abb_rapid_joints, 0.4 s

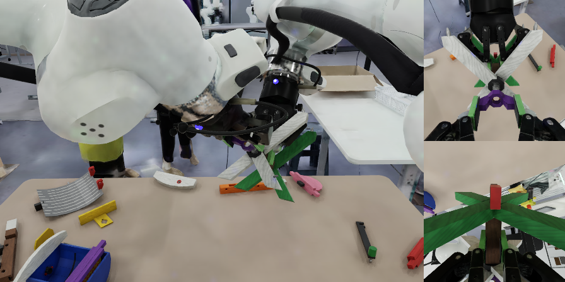R joints 45 25 -35 -74 39 61 48, 457 -110 266, -61 26 -75, -48 -87 9, 20. L joints -52 -18 -1 -129 31 152 -47, 390 -67 332, 60 -40 -69, -49 -87 8, 50. Camera -90 -28 567, 90 3 -44, 3 -100 -2
T_ROB_R: MoveAbsJ [44.5,25.1,-35.1,-74.0,38.8,61.2,48.1], vmax, fine, tool0;
T_ROB_R: g_MoveTo 20.5;
T_ROB_L: MoveAbsJ [-51.6,-17.6,-1.1,-128.9,31.0,151.8,-46.6], vmax, fine, tool0;
T_ROB_L: g_MoveTo 49.7;

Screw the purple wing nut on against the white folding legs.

T_ROB_R: g_MoveTo 0.0;
T_ROB_L: MoveAbsJ [-51.5,-16.2,-0.9,-128.1,30.7,152.2,-46.4], vmax, fine, tool0;
T_ROB_L: g_MoveTo 9.1;
